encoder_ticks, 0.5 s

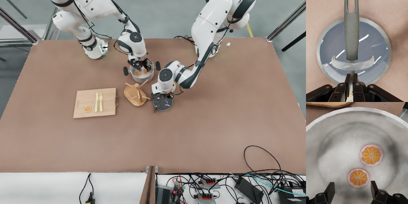R joints 35 18 27 -136 -4 153 103, 207 -55 68, -10 8 -99, -62 -78 0, 69. L joints -40 35 -3 -104 4 132 -10, 458 112 57, -8 7 -99, -57 -82 -1, 9. Camera 828 27 939, -34 -2 -94, 0 100 -2
2446,2252,2357,504,2008,3792,3225,69,1595,2446,2012,866,2093,3552,1929,9

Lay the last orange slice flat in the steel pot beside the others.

2341,2002,2348,435,2172,3620,2931,68,1595,2446,2012,866,2093,3551,1929,0
